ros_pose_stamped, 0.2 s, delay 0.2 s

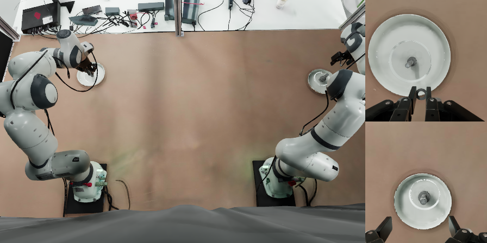R 581 -931 185, 0 0 -100, 1 -100 0, 87. L 607 563 104, -1 3 -100, 2 -100 -3, 18. Camera -143 -3 1309, 33 0 -95, -2 -100 -1
right_pose: {position: {x: 0.5811, y: -0.9315, z: 0.1847}, orientation: {x: 1.000, y: 0.004, z: -0.001, w: 0.001}}
right_gripper: {position: 0.0874}
left_pose: {position: {x: 0.6073, y: 0.5631, z: 0.1035}, orientation: {x: -1.000, y: -0.010, z: 0.003, w: 0.014}}
left_gripper: {position: 0.0182}

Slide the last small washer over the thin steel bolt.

right_pose: {position: {x: 0.5813, y: -0.9316, z: 0.1844}, orientation: {x: 1.000, y: 0.004, z: -0.001, w: 0.001}}
left_pose: {position: {x: 0.6392, y: 0.5858, z: 0.0990}, orientation: {x: -1.000, y: -0.003, z: 0.000, w: 0.000}}
left_gripper: {position: 0.0003}
